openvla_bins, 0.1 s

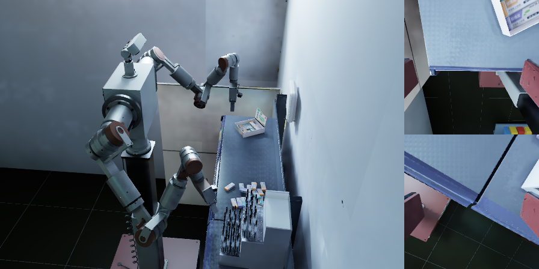R 37 304 1652, 32 77 56, 41 43 -81, 81. L 181 -173 2270, 1 83 56, -9 56 -83, 84. Camera 1259, 0 -83 -56

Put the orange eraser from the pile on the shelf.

142 118 134 133 139 130 233 128 128 128 128 128 128 255
